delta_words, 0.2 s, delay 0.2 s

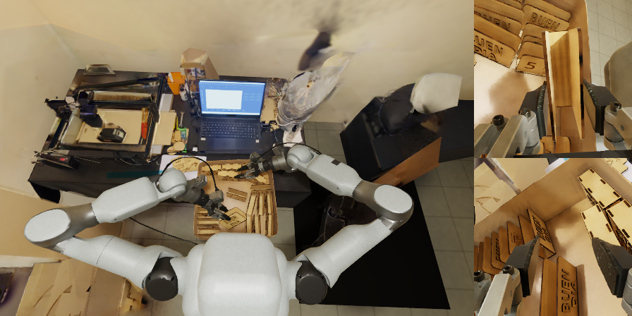R 19 989 336, -83 55 -8, 24 48 84, 51. L -20 970 140, 64 71 -30, 10 -47 -88, 29. Camera 1158, 2 92 39, 100 -2 0

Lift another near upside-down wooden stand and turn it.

R left 1 down 8 away 8 tipaway 3 ccw 3 tipright 5 open 2 L right 4 down 5 near 7 tipaway 4 cw 3 tipleft 6 close 10
